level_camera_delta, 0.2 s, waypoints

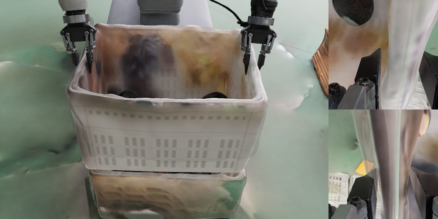R -212 571 742, 9 90 -42, 99 -11 -2, 29. L 255 573 746, -8 90 -43, 100 8 -2, 30. Camera 1149, 1 70 72, 100 -2 0

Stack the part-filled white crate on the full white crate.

R500511505501499500471 L499510505501500500470
